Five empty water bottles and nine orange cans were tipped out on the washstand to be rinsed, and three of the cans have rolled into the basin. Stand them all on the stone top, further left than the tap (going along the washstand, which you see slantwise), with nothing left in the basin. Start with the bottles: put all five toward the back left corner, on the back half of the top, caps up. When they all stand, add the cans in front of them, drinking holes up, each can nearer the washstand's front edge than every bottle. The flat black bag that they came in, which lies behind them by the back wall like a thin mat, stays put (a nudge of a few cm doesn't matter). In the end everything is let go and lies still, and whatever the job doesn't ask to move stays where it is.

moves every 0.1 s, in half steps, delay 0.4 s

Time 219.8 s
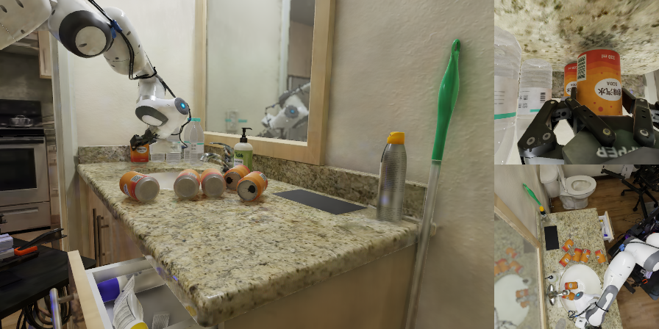C508 R386536577436552557432497426065e395445441

R509512504503500495490
R507512504503500495490
R507512504503500495490
R505510503503500495516
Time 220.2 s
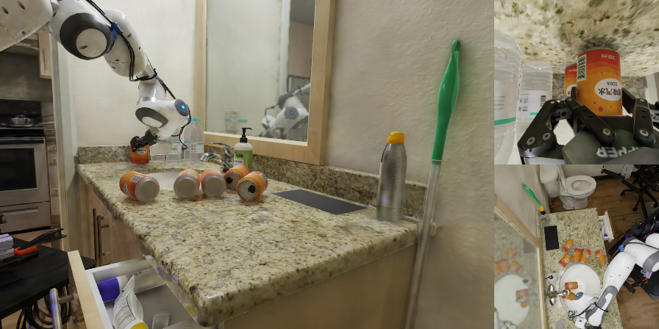C508 R386537577436552557433498426065e395446441

R504506504504500497516
R503504504503500499516
R502502501500500500510
R508488493
R516474486
R527450473495498497500
